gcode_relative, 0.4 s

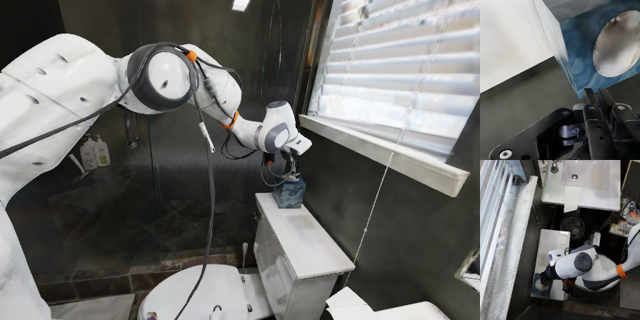R 576 -630 203, 27 -46 -85, 93 -9 34, 8. Camera -182 -355 558, 93 -2 -38, 1 -100 8

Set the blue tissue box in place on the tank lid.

G91 G1 X36.0 Y-20.6 Z-6.6 A-9.0 B6.5 C10.4 S8.2
